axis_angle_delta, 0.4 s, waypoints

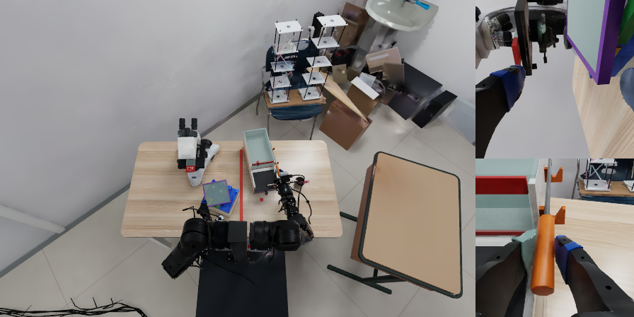R 409 -196 137, 97 18 -19, 18 -98 0, 14. L 221 187 124, 99 5 -15, -15 -1 -99, 77. Camera -167 -11 1354, 47 2 -88, 1 -100 -2

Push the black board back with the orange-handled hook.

right position: -2.4 -1.0 3.6; rotation: -0.10 -0.39 0.92 0.2; gripper: 0.0
left position: -3.9 -0.4 0.8; rotation: 0.68 0.73 -0.09 0.4; gripper: 7.7
